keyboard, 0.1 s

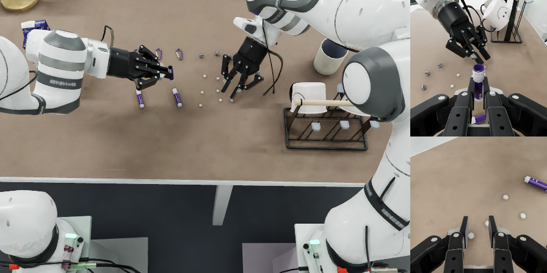R 81 954 566, -48 62 -62, -78 1 62, 29. L -93 864 570, 91 41 4, 5 0 -100, 12. Camera 998, 1 91 40, 100 -1 0

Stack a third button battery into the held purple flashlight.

R> f3 x1 L> x12
